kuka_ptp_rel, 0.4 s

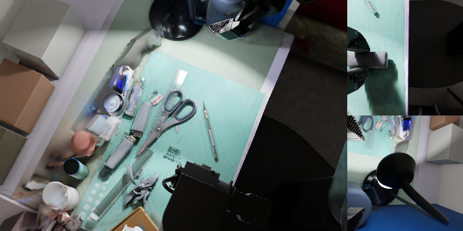R joints 36 -11 -7 -159 -15 82 -3, 272 -243 200, 57 4 -82, 12 -99 4, 105. L joints -36 44 -97 -112 -64 -5 -69, 166 98 25, 1 0 -100, -1 100 0, 27. Camera 197 142 878, 9 -21 -97, -91 -40 0

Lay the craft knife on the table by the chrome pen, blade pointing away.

L: PTP_REL {A1 1.38, A2 -0.05, A3 1.90, A4 0.48, A5 -0.27, A6 -1.35, A7 -0.33}
L: GRIP(42.4)
